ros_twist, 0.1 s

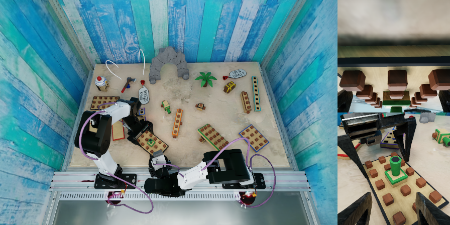R 112 112 72, 90 35 -26, 36 -93 -1, 43. L 208 168 30, -30 -40 -87, 79 -62 1, 91. Camera -152 25 943, 49 2 -87, 0 -100 -2

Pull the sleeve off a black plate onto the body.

right_twist: {linear: {x: 0.000, y: 0.000, z: 0.000}, angular: {x: 0.00, y: 0.00, z: 0.00}}
right_gripper: {position: 0.042}
left_twist: {linear: {x: 0.001, y: -0.005, z: 0.001}, angular: {x: 0.00, y: 0.00, z: 0.00}}
left_gripper: {position: 0.052}
